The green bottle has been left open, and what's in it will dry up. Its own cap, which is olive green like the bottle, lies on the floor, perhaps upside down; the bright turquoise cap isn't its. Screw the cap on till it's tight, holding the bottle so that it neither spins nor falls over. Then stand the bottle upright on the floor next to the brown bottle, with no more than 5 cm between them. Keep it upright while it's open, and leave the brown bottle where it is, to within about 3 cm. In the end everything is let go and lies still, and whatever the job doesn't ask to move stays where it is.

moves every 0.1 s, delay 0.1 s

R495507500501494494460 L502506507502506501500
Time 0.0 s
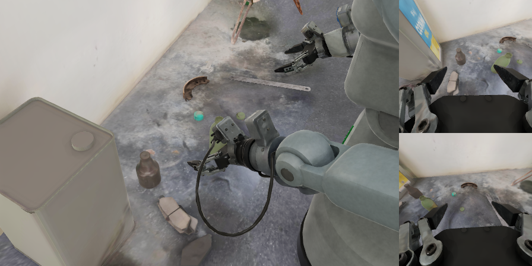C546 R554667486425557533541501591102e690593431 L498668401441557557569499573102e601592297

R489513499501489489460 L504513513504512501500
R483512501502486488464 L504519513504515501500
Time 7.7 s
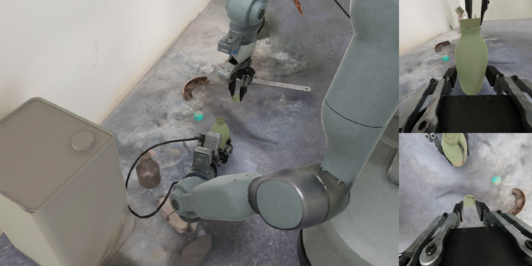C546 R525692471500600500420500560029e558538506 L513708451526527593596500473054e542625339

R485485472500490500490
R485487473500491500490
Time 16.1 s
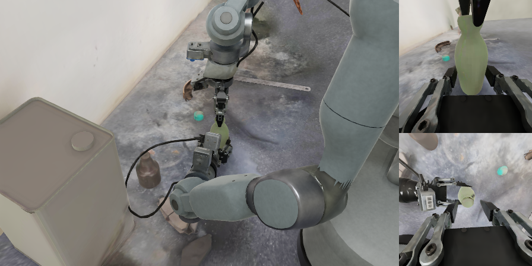C546 R512689446500600500507500600055e557557503 L512708451526527593596500473054e541624338

hold
R502485498
R502470498
R499476500e509495510
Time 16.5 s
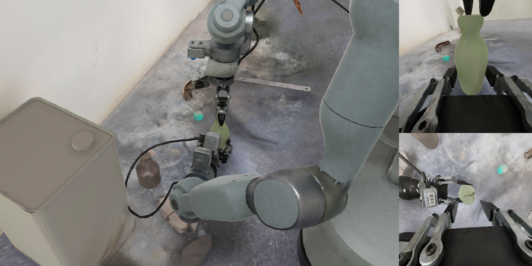C546 R513686446501600499507501600055e557556504 L512708451526527593596500473054e541624338

R504479508e516498516
R512477513
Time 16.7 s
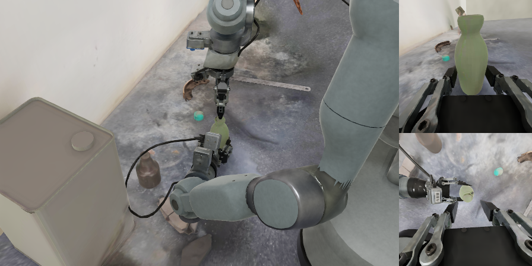C546 R512681446500600500506500600055e559554506 L512708451526527593596500473054e541624338

R510475513
R511476517 L498495499
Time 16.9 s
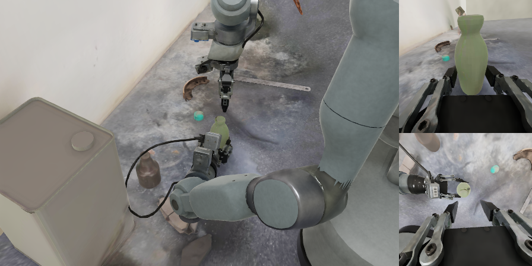C546 R515676449500600499507501600055e563551510 L512708451526527593596500473054e541624338

R515477522 L496489497
R516477525 L492484496500498500490
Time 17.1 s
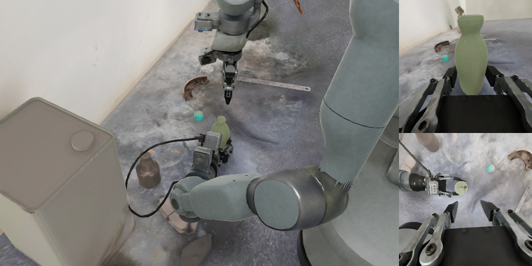C546 R517671453500600499507501600055e567548513 L513707451527527592596500472054e541624337

R511487515 L491488498
R505496505 L483490493501491501490
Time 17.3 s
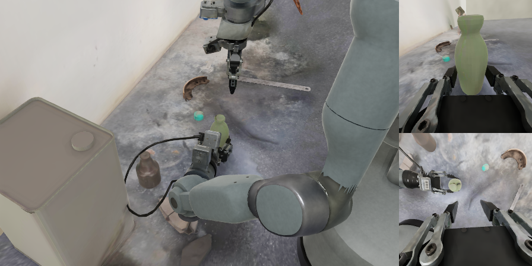C546 R520667457500600499507501600055e571544517 L512705450526528592596499473054e542623334

L473492486501485500490
L471495480501482500490
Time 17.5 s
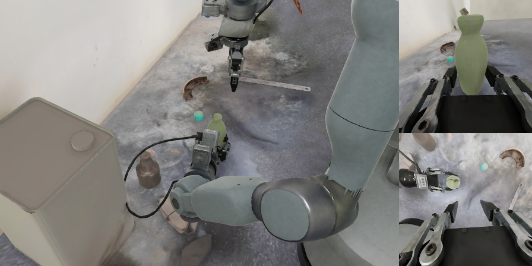C546 R520667458500600499507501600055e572544517 L508704448519528594598500480054e544623331

Re495489497 L470496482501481500490
Re494488496 L472496482500481500490
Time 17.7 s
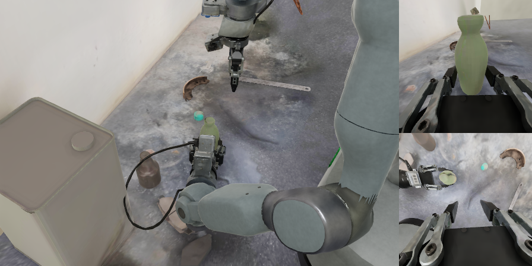C546 R521667458500600499507501600055e571543517 L503704444507527596600500493054e548622327

L471497482500481500490
L472496482501482501490
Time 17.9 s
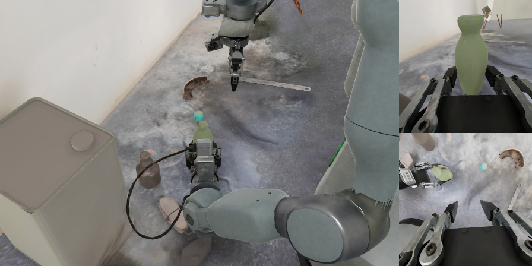C546 R521667458500600499506501600055e570541516 L497704441494528596600500507054e553622324

L471497483501482501490
L472497483501483500490
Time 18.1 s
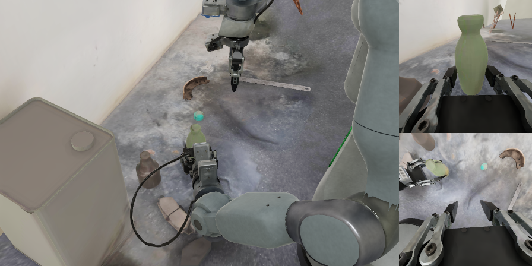C546 R521667458500600499506501600055e570541516 L492704437481528594598500519054e557622323

Re495490496 L476497485501485500490
Re494490496 L480497488501488500490
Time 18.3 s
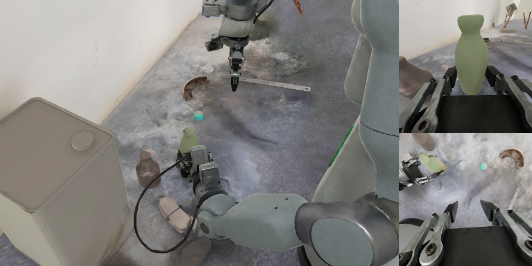C546 R521667458500600499507501600055e570541516 L487704434471528592595500530054e561622322

L485500492500491500490
L487503493500493501490
